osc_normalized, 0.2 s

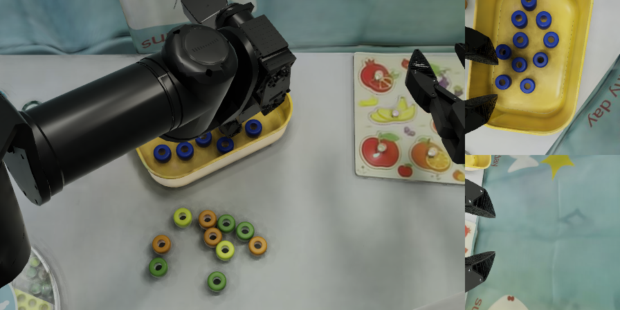R 511 -206 226, 94 7 -34, 8 -100 0, 49. L 514 27 60, 13 -2 -99, 49 -87 8, 43. Camera 141 85 859, 37 -3 -93, -8 -100 0

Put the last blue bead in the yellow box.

[0.000, 0.000, 0.000, 0.000, 0.000, 0.000, -0.07, -0.061, 0.088, 0.232, -0.001, 0.007, 0.001, -0.82]
